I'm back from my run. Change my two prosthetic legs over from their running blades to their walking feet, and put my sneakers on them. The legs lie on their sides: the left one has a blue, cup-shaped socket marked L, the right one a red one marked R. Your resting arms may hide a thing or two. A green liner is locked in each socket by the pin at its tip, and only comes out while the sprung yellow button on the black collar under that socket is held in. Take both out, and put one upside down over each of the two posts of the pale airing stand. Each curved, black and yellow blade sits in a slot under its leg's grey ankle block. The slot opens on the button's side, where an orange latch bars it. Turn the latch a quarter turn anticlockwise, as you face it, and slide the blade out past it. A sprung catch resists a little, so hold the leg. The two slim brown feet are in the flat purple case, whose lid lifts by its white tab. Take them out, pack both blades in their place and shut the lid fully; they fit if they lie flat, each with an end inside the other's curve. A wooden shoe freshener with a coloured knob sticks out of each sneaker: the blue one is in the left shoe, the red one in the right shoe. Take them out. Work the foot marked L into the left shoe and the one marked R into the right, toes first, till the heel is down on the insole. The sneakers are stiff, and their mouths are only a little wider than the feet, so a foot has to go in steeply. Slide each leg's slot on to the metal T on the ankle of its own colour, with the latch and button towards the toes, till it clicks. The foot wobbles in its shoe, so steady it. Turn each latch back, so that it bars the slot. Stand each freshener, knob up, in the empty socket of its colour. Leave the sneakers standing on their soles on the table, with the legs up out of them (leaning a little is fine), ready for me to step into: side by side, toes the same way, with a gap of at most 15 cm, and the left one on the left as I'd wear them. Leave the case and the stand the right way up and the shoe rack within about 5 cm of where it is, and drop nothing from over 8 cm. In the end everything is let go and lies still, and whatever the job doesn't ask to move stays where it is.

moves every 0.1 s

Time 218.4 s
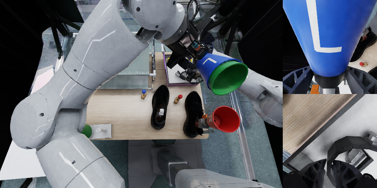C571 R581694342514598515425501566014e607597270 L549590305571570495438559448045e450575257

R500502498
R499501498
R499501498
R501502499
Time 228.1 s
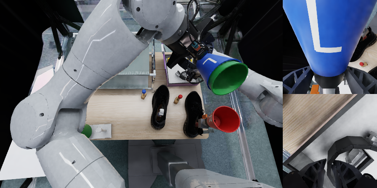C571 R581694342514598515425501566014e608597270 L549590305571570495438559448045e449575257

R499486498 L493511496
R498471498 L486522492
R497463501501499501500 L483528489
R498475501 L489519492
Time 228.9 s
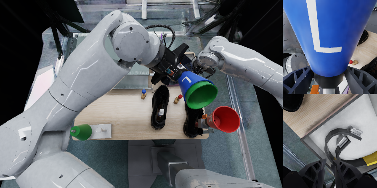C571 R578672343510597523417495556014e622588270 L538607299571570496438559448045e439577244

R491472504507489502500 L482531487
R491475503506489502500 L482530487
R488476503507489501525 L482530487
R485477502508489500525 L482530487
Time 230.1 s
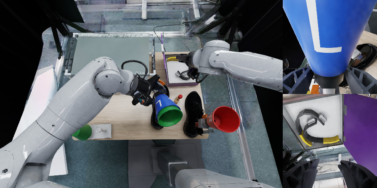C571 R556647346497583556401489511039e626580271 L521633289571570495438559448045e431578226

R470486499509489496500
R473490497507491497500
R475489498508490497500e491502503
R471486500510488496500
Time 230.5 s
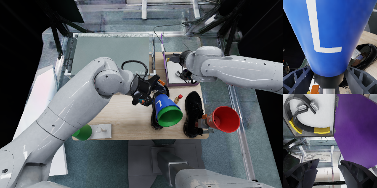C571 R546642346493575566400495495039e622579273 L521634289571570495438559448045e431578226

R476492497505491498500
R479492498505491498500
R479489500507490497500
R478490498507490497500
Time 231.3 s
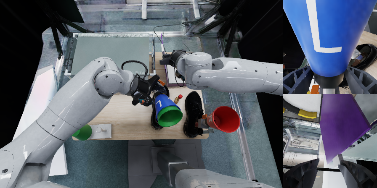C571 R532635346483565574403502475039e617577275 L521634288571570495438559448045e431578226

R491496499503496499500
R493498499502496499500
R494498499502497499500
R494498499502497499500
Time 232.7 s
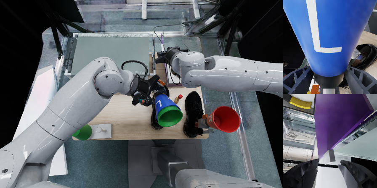C571 R526636352478561576405506469039e612578276 L521634288571570495438559448045e431578226

R496517518
R498510510500499500483
R500505502500499500483
R501503499500500500491
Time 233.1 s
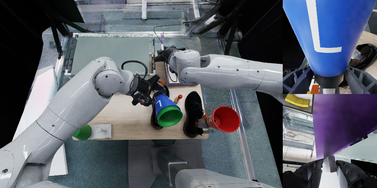C571 R525639355478561576405506468024e610579276 L521634288571570495438559448045e431578226

R501502499
hold
hold
R515499500496503506500
R530497501492506511500
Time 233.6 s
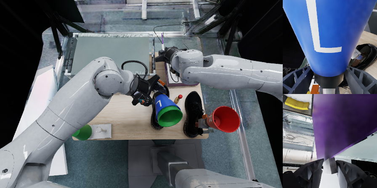C571 R529639355476563574405499470023e613579275 L521634288571570495438559448045e431578226

R526496503494506508500
R525497502495505509500
R529499500492506513500
R528500503494506509500
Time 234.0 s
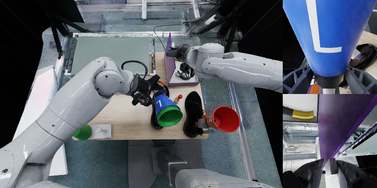C571 R540639356473566570404483479023e625580272 L521634288571570495438559448045e431578226

R525501502495504509500
R529503500492504512500
R530503503494505509500
R528505502495504509500e522510486
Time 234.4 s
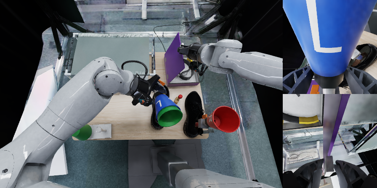C571 R550639356467567566406468486023e634581267 L521634288571570495438559448045e431578226

R529509500493503512500e524511482
R531510502493504510500
R530512502495504510500
R530515501495504512500
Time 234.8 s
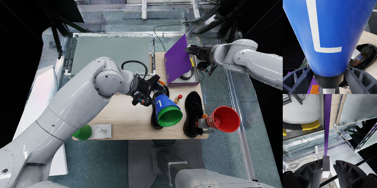C571 R561643356458566562413452493023e642584261 L521634288571570495438559448045e431578226

R532517502495504510500
R529518502495504510500
R529520501495505512500
R529522501496505511500
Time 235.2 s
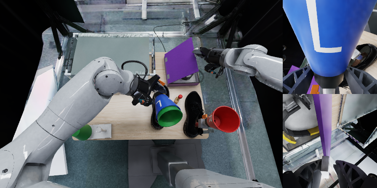C571 R572650357451563561422438501023e647587255 L521634288571570495438559448045e431578226

R527525501497505511500
R525527501497506512500
R523526500496506510500
R520527500496507510500
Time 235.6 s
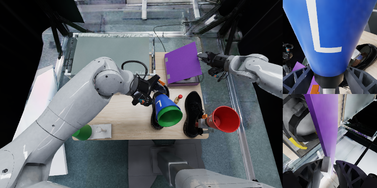C571 R581660357446557563433426509023e648592252 L521634288571570495438559448045e431578226

R519529501497508512500
R516526500498506510500e495519493
R513528499497507510500e492521494
R511531500496509513500
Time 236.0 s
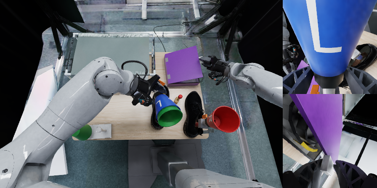C571 R587670358444549567448417518023e646598249 L521634288571570495438559448045e431578226

R508527499496506509500
R505524498496505508500
R503521500497506510500
R503523499496506508500
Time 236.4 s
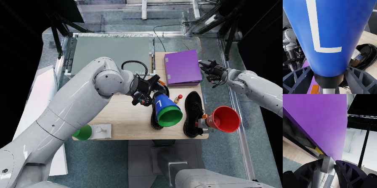C571 R590680358444546569461412527023e641605249 L521634288571570495438559448045e431578226

R501514498497503505500
R500510499498502504500
R501510501498503505500
R501510501499503505500
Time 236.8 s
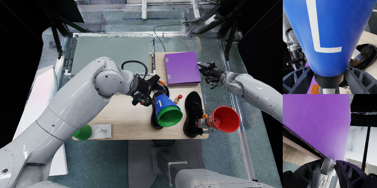C571 R591685358444544570468411531024e637608250 L521634288571570495438559448045e431578226

R500508501499503504500
R500507500499503503500
R500506500499502503500
R500506500499502503500
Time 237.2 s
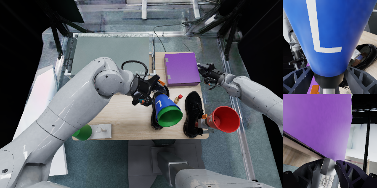C571 R591688358445543571472410533025e635610250 L521634288571570495438559448045e431578226

R500506501499502503500
R500504500499501503500
hold
hold
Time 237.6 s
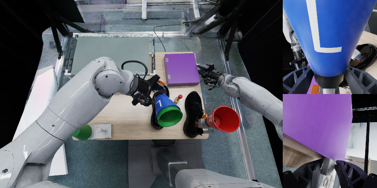C571 R591689358444542572475409534025e634611250 L521634288571570495438559448045e431578226

hold
hold
R507493489 L501501496496499498490
R513486477499500500500 L502501492492497496490
R519483471498499500500 L501503490490496496490
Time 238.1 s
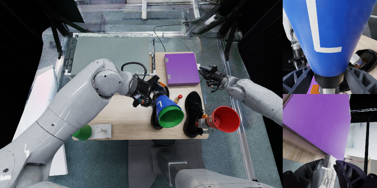C571 R594686352444543571475410535023e641608245 L522633286574567492442557442045e431578225

R511489482 L499503494494497498490
R493490485495498502500 L499503493493498498490
R478488481490496503500 L501501491490496496490
R475484480490495503500 L501503490490496496490
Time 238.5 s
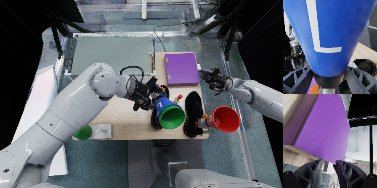C571 R590683344441549564476413544023e648604241 L522634283578561488448552432045e431578224

R475483481490494503500 L501503489490496496490
R472484481490494504500 L501503488489496496490
R476485485491495503500 L500503489490496496490
R477485483489494503516 L500503489489496496490
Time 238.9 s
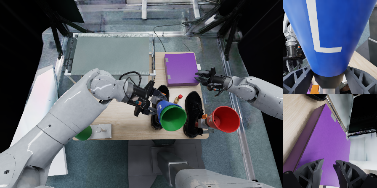C571 R580678335434555550477421556027e651601241 L523634279583554484456544422045e431578223

R476483481488493504516 L501503488487495495490
R482486487492495503509e501499500 L501503490490496496490
R483487485491495502500e500500500 L501504489489496496490
R478487478486494503500 L502502487487495495490
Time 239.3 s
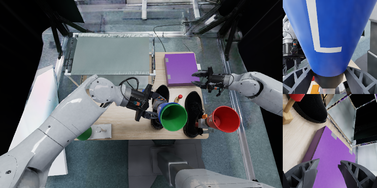C571 R572673327428560535475431568039e651600242 L524634275588545482465533413045e430578221

R483488485491495503500 L500504490491497497490
R484487486492494503500 L500503489490497496490
R481488477486492503500 L502502486486495494490
R486489487492495502500 L501504489490497497490
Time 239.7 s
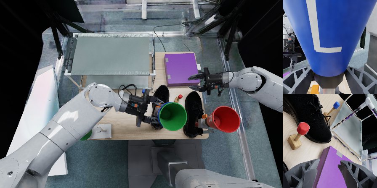C571 R565669320423561518472441576039e650599244 L524635270591536481472521406045e430578220

R487490487492495502500 L501503489490497496490
R484490477486493502500 L502501487487495494490
R480488475485492503500 L501505482484495494490
R481489475484493503500 L502504482484495493490
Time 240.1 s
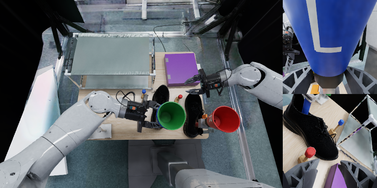C571 R558665310419559498466456583039e648599247 L525635266595524482481505402045e430578218

R482491474484493502500 L501503489491497496490
R482492474484493502500 L500502495
R481495473484493503500
R480497473484493503500e483513506
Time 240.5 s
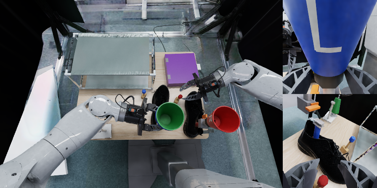C571 R550662298418552475458476588039e643601251 L525636264596521483482500402045e430578217

R479501473484495503500e481515505
R478502475485497504500
R485504481489497502500
R486507486492498502500
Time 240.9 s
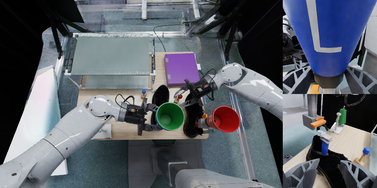C571 R542662290418542462455490589039e636605253 L525636264596521483482500402045e430578217

R487507488493499502500
R488507488494499501500
R491506491496499501500
R493505492496500501500
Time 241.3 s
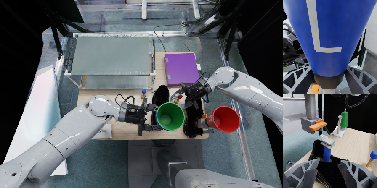C571 R537664286417537459454496589039e632608253 L525636264596521483482500402045e430578217

R495504493497500501500
R496503494
R496503496498499500500
R496503496498499501500
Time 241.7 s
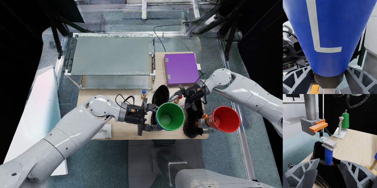C571 R535665284417535457454498589039e631609253 L525636264596521483482500402045e430578217

R496502496498500501500
R497503495e499498503
R497502497498500500500e499496504
hold
